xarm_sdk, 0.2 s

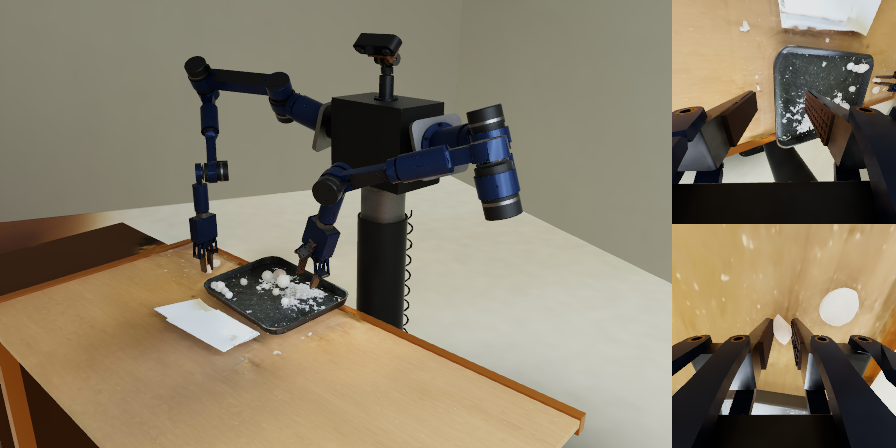R 354 -435 25, -1 0 -100, -98 -18 1, 19. L 358 117 183, 1 -39 -92, 1 -92 39, 49. Base. Camera 1229 1228 846, -62 -71 -34, -75 66 0
right.set_servo_cartesian([353.9, -435.3, 25.3, 179.7, 0.2, -79.5])
right.set_gripper_position(211)
left.set_servo_cartesian([358.2, 117.4, 182.6, 156.9, -0.1, 0.9])
left.set_gripper_position(549)
base.move(0.0, 0.0, 0.0)

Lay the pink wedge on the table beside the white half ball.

right.set_servo_cartesian([353.9, -435.4, 23.0, 179.8, 0.2, -79.5])
right.set_gripper_position(131)
left.set_servo_cartesian([358.4, 117.2, 182.7, 157.0, -0.2, 0.9])
left.set_gripper_position(565)
